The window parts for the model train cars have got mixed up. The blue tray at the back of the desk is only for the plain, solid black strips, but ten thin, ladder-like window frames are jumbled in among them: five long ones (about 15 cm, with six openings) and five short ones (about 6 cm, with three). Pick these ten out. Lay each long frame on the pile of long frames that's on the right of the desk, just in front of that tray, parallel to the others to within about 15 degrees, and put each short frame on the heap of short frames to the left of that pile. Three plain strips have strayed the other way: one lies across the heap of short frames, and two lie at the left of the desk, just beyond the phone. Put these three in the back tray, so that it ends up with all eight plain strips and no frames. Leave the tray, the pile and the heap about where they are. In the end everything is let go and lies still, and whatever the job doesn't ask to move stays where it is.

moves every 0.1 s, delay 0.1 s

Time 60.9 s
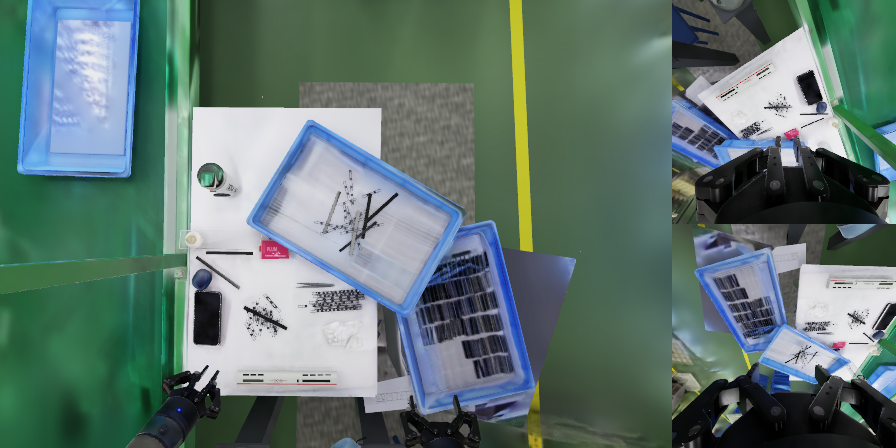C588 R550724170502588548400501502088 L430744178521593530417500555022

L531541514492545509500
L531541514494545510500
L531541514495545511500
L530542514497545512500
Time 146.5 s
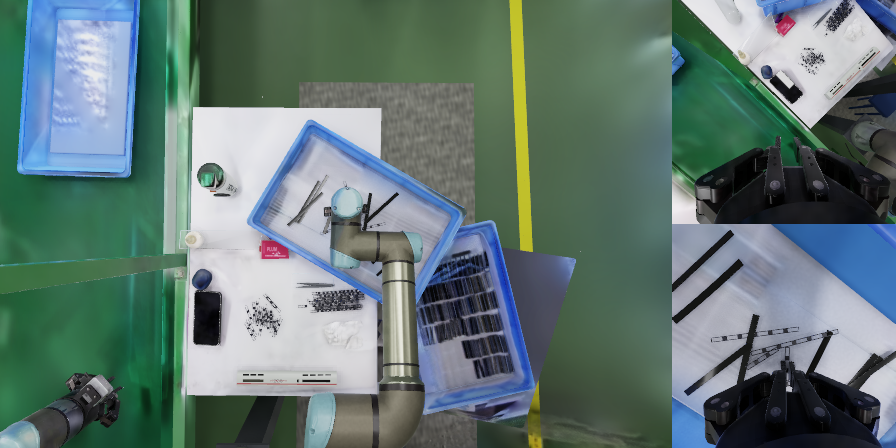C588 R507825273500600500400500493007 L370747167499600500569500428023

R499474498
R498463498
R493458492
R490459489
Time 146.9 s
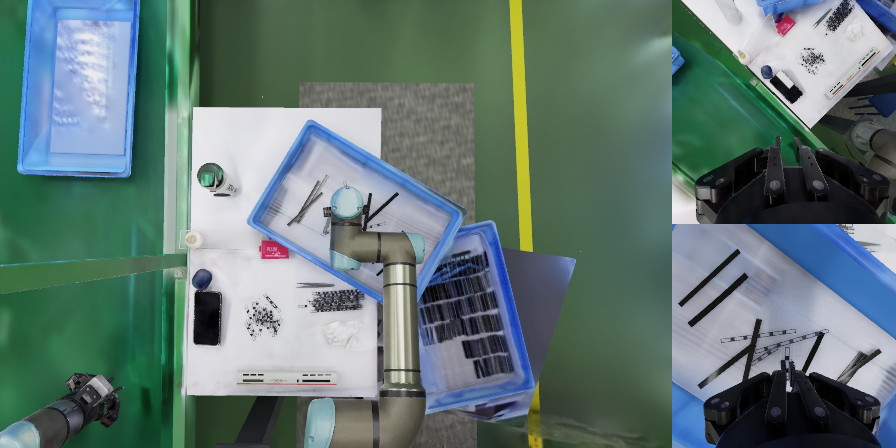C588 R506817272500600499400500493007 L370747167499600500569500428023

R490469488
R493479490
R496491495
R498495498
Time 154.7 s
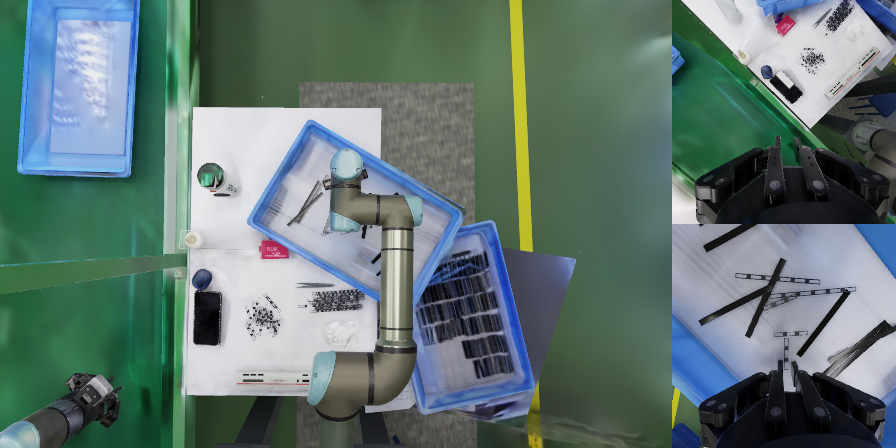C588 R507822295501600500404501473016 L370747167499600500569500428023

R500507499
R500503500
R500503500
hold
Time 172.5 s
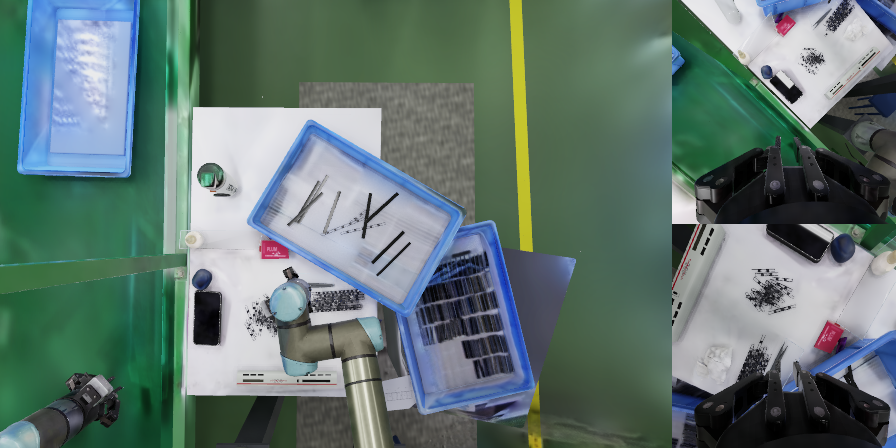C588 R477798221500600500455500589023 L370747167499600500569500428023

R560499557500492500500
R560499557500492500500
R560499557500492499500
R559500557500492499500
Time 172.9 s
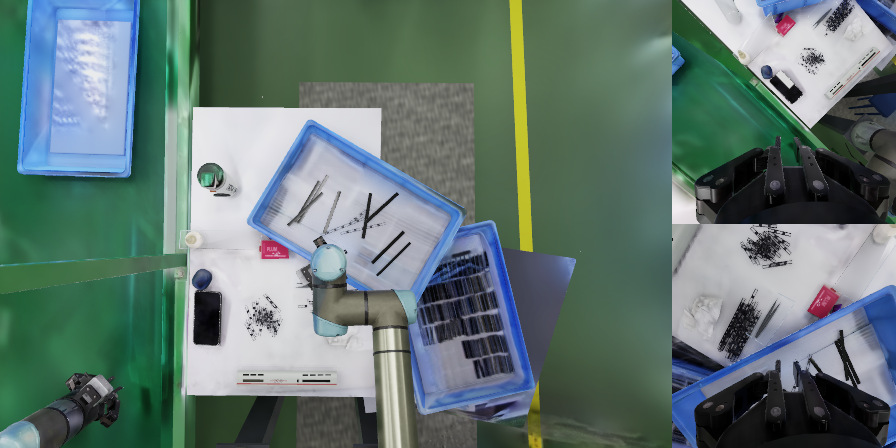C588 R499798241500600500446500584023 L370747167499600500569500428023

R559501556500493500500
R559505556500493500500
R559509556500493500500
R555521553500494500500
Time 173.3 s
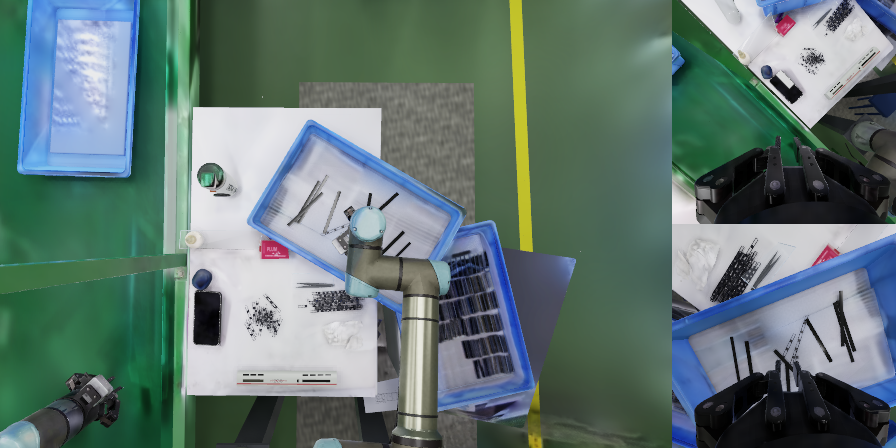C588 R520799261500600500439500579023 L370747167499600500569500428023

R552529549500495500500
R537539534500496500500
R525541523
R511535509
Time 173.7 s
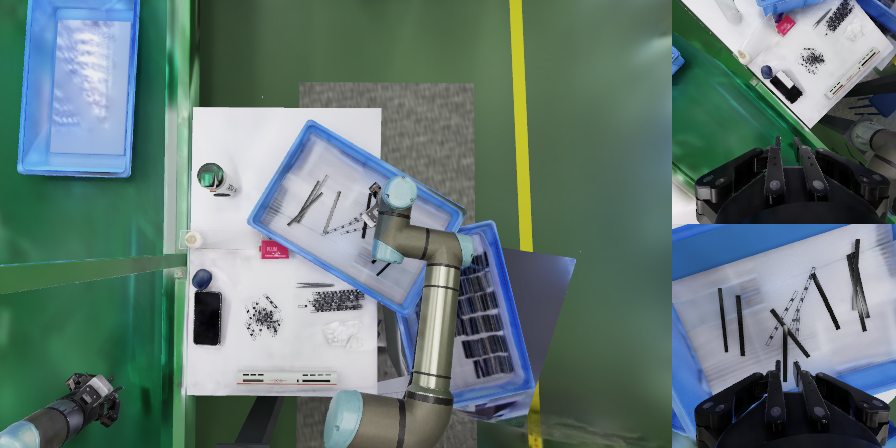C588 R536810277500600500434500575023 L370747167499600500569500428023

R506525505
R501511501
R501506500
hold
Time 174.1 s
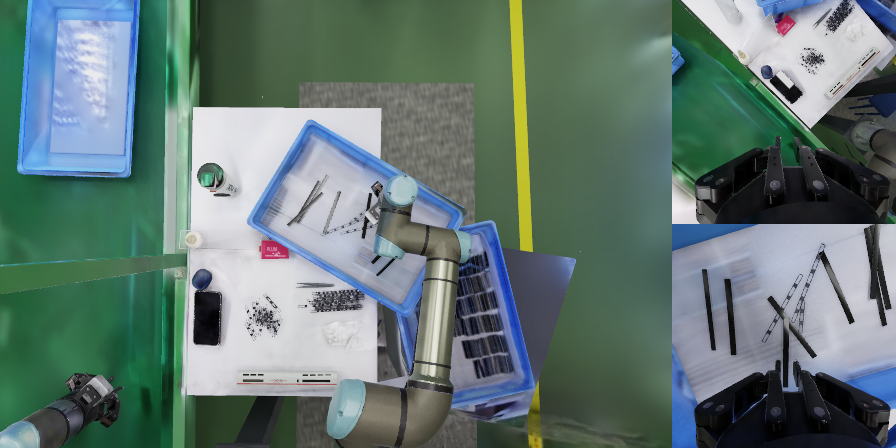C588 R538818279500600500434500575023 L370747167499600500569500428023

hold
R501505500500500500494
R501510500500500500494
R500515500500500500495
R500517500
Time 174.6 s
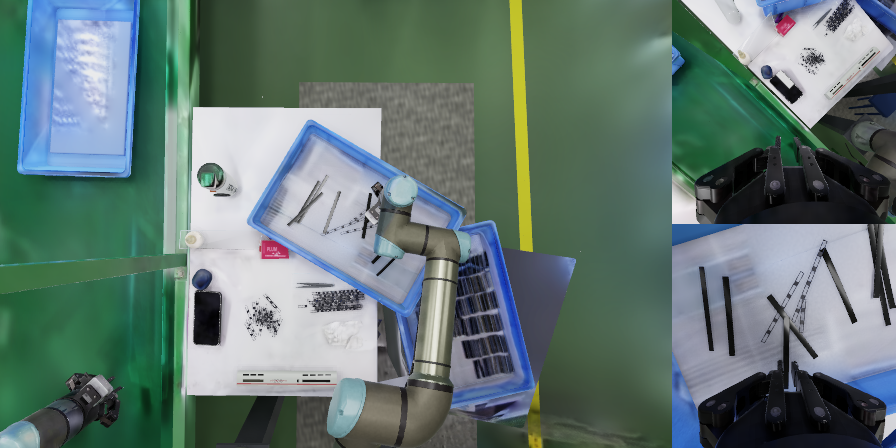C588 R538820279500600500434500575017 L370747167499600500569500428023

R500514500
R500511499
R500506499
R500504500
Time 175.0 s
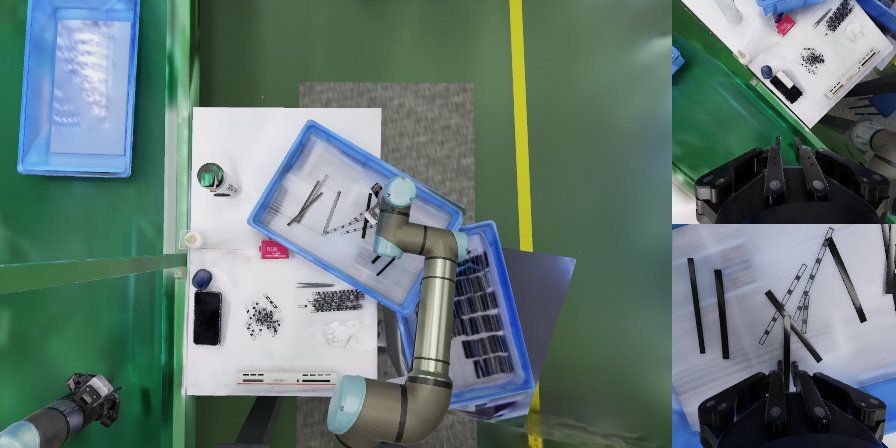C588 R538825279500600500434500575017 L370747167499600500569500428023

hold
hold
hold
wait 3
R500500500500500500488
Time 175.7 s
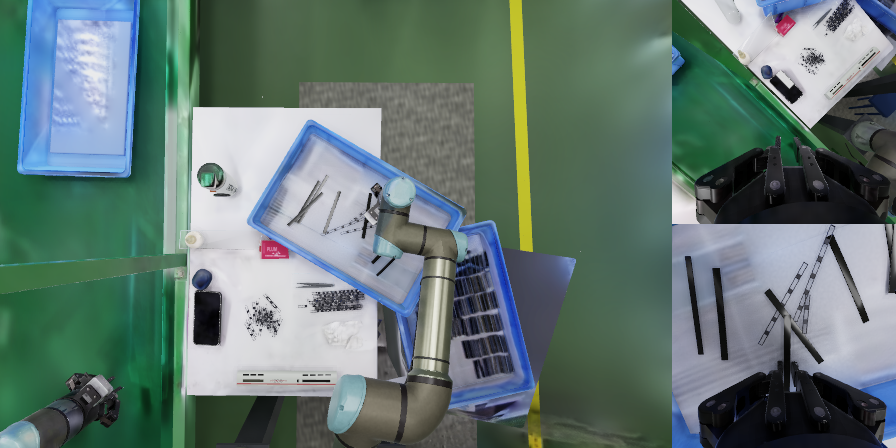C588 R538825279500600500434500575017 L370747167499600500569500428023

R500500500500500500488
R500500500500500500489
hold
R500495499
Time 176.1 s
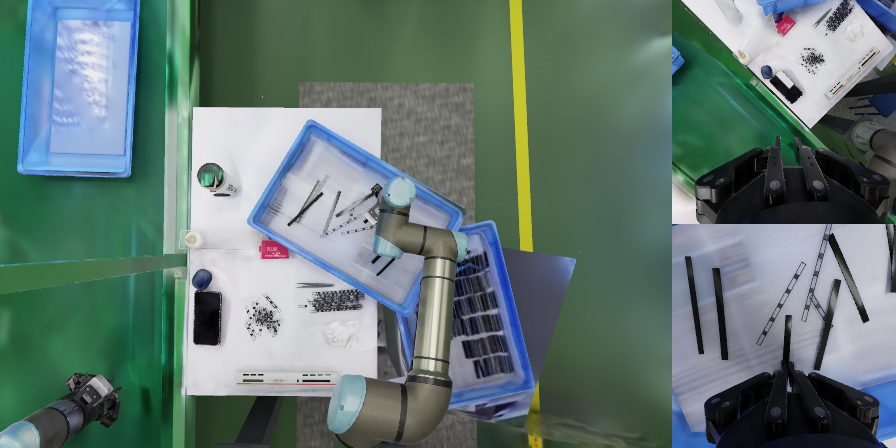C588 R538825279500600500434500575006 L370747167499600500569500428023

R500489499
R501475498
R503463498
R506457492
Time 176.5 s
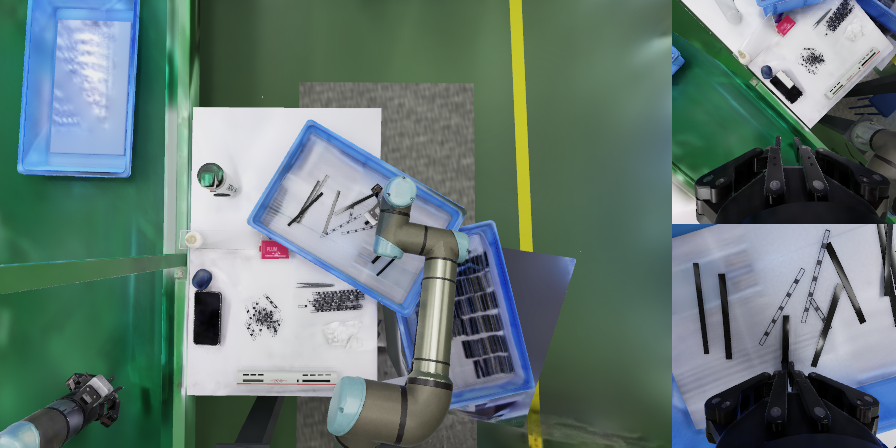C588 R538821278500600499434501575005 L370747167499600500569500428023

R509458487
R509468487
R507478490
R503490495
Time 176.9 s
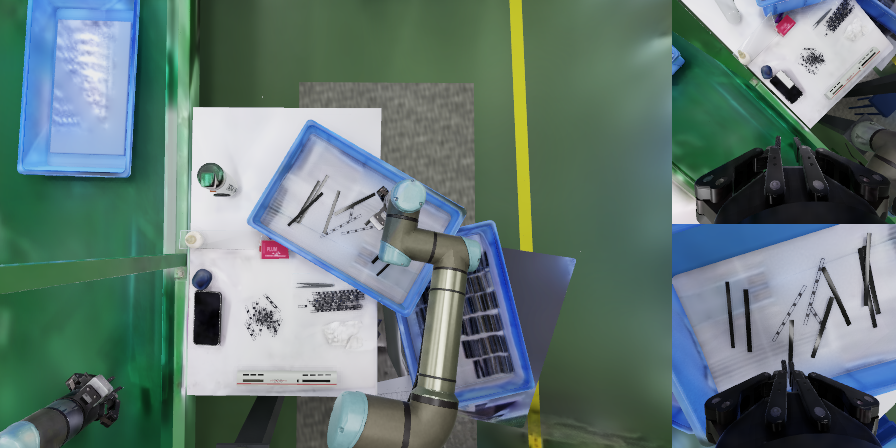C588 R541809275500600500434500575005 L370747167499600500569500428023

R501494497
R500498499
hold
R501498500
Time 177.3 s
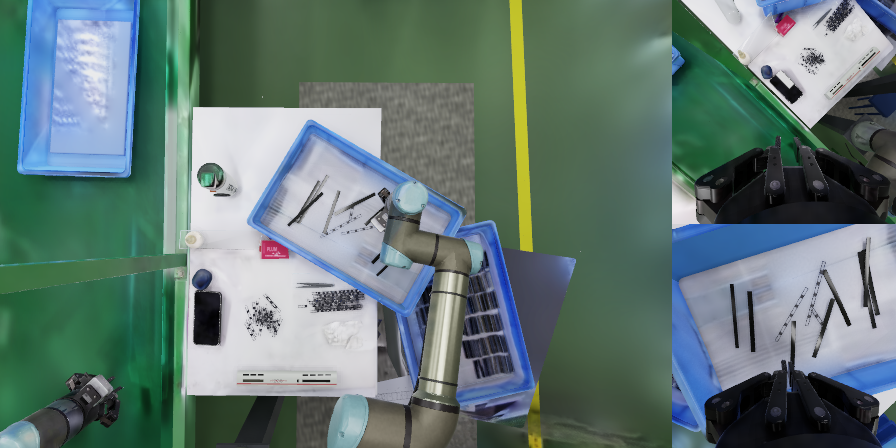C588 R541807274500600499434500575005 L370747167499600500569500428023

R501497500
R501498500
hold
hold
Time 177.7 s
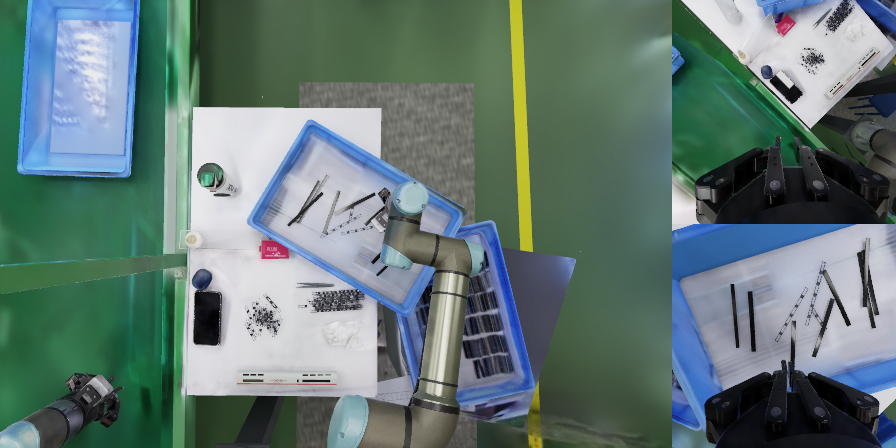C588 R541807274500600500434500575005 L370747167499600500569500428023

hold
R499496499500494500518
R497491499500489500518
R491486495500475500516
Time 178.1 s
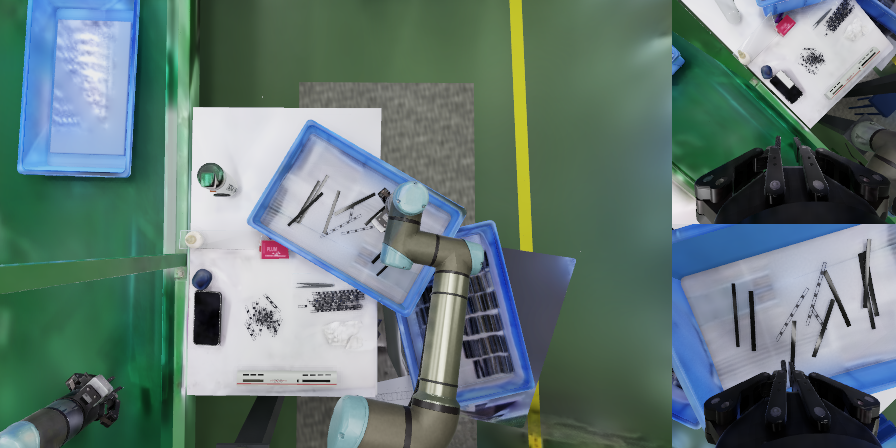C588 R541806273500600500431500572013 L370747167499600500569500428023

R485485492500466500500
R479487488500453500500
R476492487500448500500
R475496487500443500500
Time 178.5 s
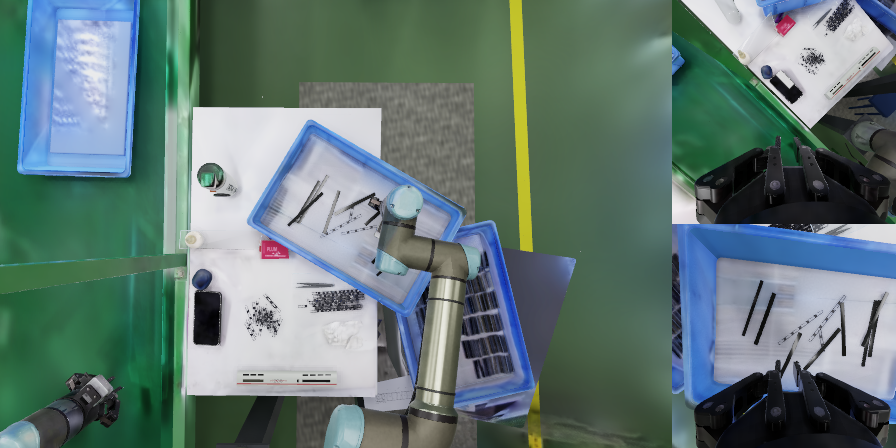C588 R536802270500600500406500535023 L370747167499600500569500428023

R476497487500442500500
R477499488500442500500
R477500488500442500500
R478504488500442500500
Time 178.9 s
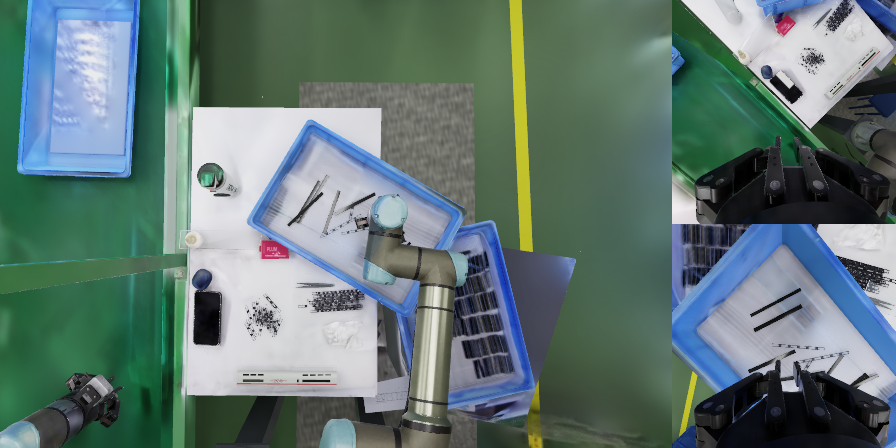C588 R528801266500600500407500464023 L370747167499600500569500428023

R478507488500442500500
R480512489500443500500
R481515490500443500500
R484521491500446500500
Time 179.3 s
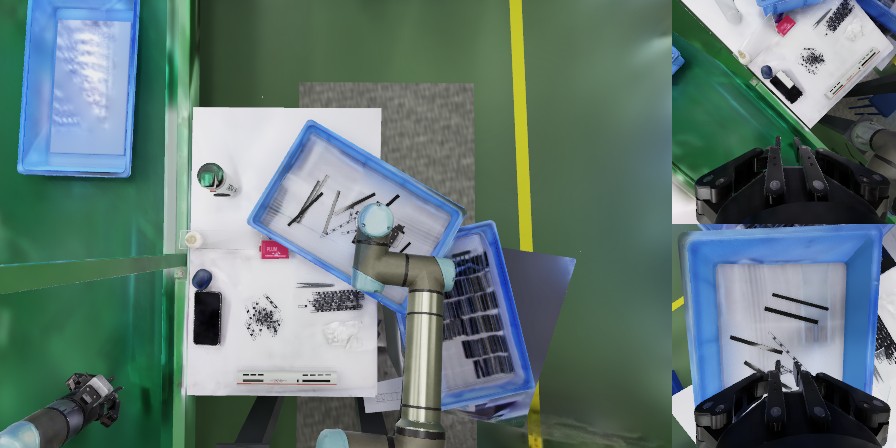C588 R521804262500600500454500411023 L370747167499600500569500428023

R486524493500448500500
R491527495500460500500
R494529497499469500500
R497526498499485500500
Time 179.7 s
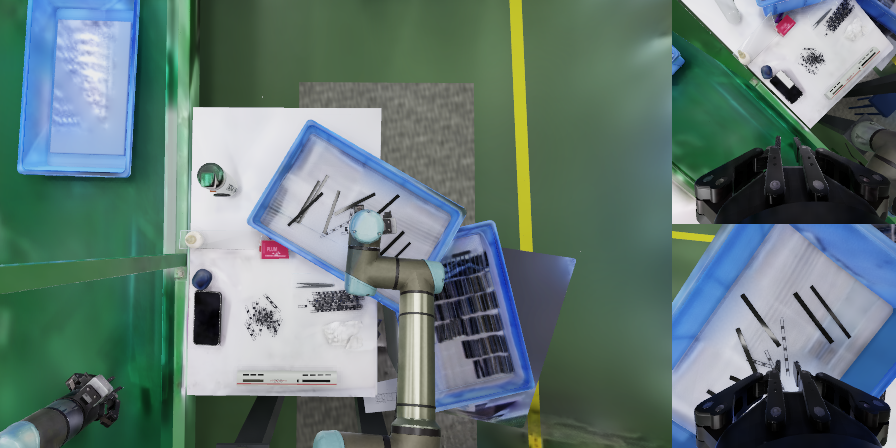C588 R517812259500600501512501401023 L370747167499600500569500428023

R497522499499493500500
R498513499
R499507500
R499502500
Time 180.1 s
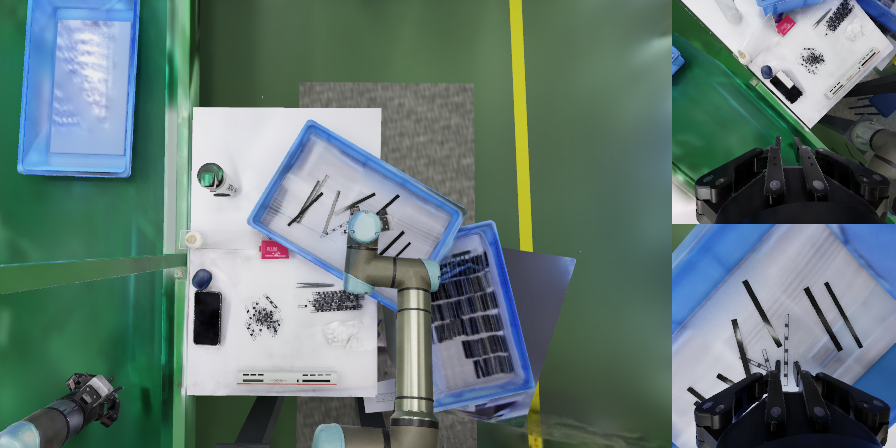C588 R516818259500600500522500402023 L370747167499600500569500428023

R499502500
hold
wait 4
R500505500500500500493
R500510500500500500493
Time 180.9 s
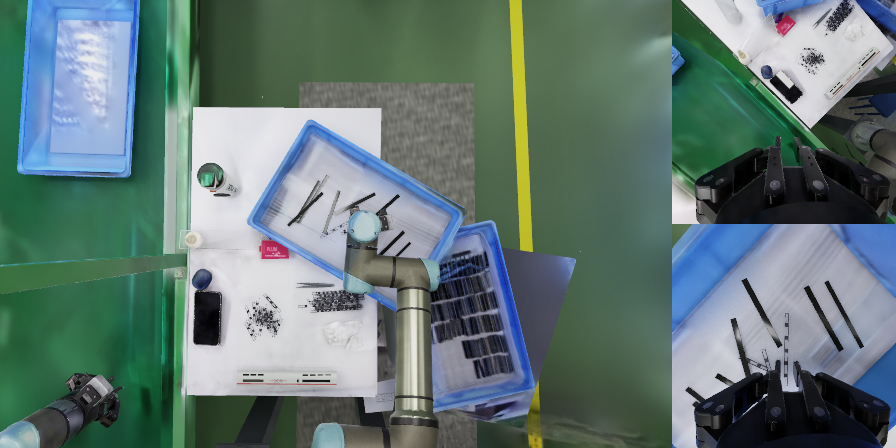C588 R516818259500600500522500402023 L370747167499600500569500428023

R500515500501500500494
R500517499
R500514499
R500511499
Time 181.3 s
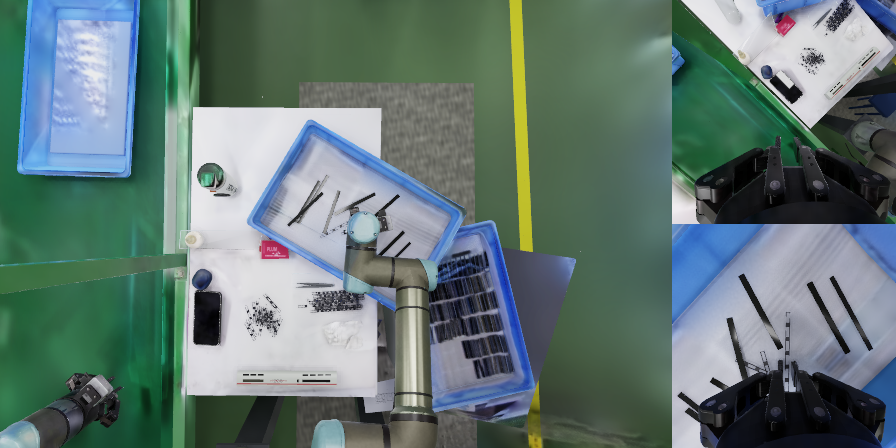C588 R516823259500600501522501402016 L370747167499600500569500428023

R500507499
R500505499
R500502499
hold
